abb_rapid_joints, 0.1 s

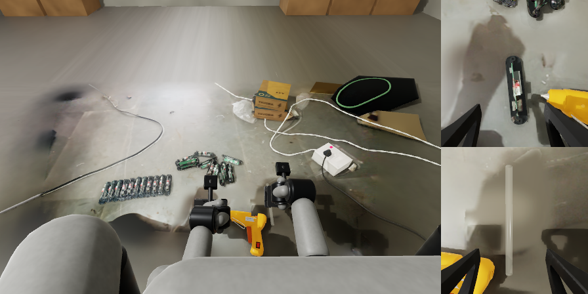R joints 24 -5 -6 -115 -9 67 4, 467 -141 102, 45 -3 -89, -5 -100 1, 63. L joints 31 1 -15 -114 -4 51 12, 444 90 84, 58 0 -81, -1 -100 -1, 60. Torso joints 42. Base. Camera 65 58 775, 70 0 -72, 0 -100 0
T_ROB_R: MoveAbsJ [23.7,-4.6,-6.3,-115.1,-9.0,67.5,4.1], vmax, fine, tool0;
T_ROB_R: g_MoveTo 62.8;
T_ROB_L: MoveAbsJ [30.5,1.1,-14.7,-114.3,-4.5,50.7,11.7], vmax, fine, tool0;
T_ROB_L: g_MoveTo 60.1;
Set_torso [42.1];
Set_base [0.0,0.0,0.0];

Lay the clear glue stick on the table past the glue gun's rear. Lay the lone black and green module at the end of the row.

T_ROB_R: MoveAbsJ [23.7,-4.8,-6.3,-115.2,-9.0,67.7,4.2], vmax, fine, tool0;
T_ROB_R: g_MoveTo 62.9;
T_ROB_L: MoveAbsJ [30.8,1.2,-14.8,-114.3,-4.3,50.7,11.7], vmax, fine, tool0;
T_ROB_L: g_MoveTo 60.0;
Set_base [-0.3,0.0,0.0];
